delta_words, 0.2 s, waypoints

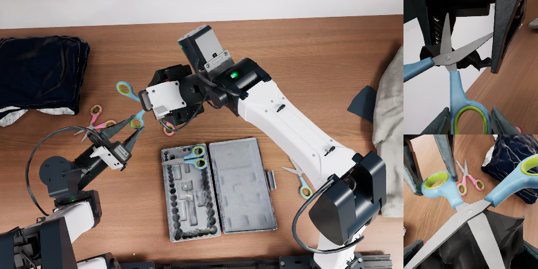R -95 651 326, -73 67 11, -31 -47 83, 68. L -150 678 281, 71 -5 70, 61 53 -59, 30. Camera 896, 0 93 36, 100 0 0

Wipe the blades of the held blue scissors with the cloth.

R right 11 up 15 away 2 ccw 1 tipleft 1 close 40 L left 2 down 1 away 2 ccw 1 close 30
